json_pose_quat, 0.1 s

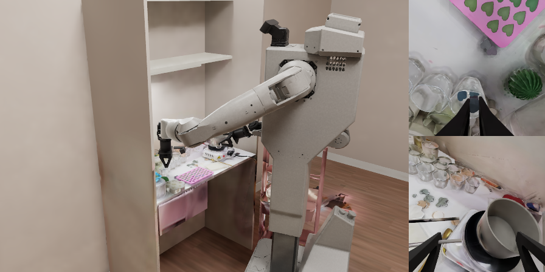R 439 -256 137, 91 0 -41, 13 -95 29, 89. L 643 57 65, 0 0 -100, -36 93 0, 10. Camera -230 1677 897, 35 -87 -34, -93 -38 0
{"right": {"position": [0.439, -0.256, 0.137], "rotation": [0.090, 0.829, 0.135, 0.536], "gripper": 0.089}, "left": {"position": [0.643, 0.057, 0.065], "rotation": [0.001, 0.181, -0.983, -0.001], "gripper": 0.010}}

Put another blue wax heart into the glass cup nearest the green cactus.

{"left": {"rotation": [0.001, 0.180, -0.984, -0.001], "gripper": 0.004}}
